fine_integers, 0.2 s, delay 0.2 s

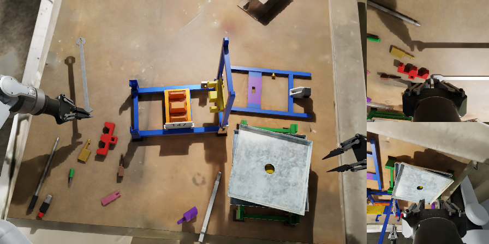R 385 -320 217, -22 61 -76, -96 -28 5, 33. L 514 402 80, 14 -54 -83, 96 26 -1, 8. Camera 156 56 1149, 32 3 -95, 8 -100 0
38531,-31969,21729,-20976,15952,8156,3303,51450,40197,8002,15956,20942,-4916,835

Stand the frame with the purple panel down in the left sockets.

38544,-31966,21730,-20974,15949,8146,3284,46893,45541,3318,18085,19598,-5412,0
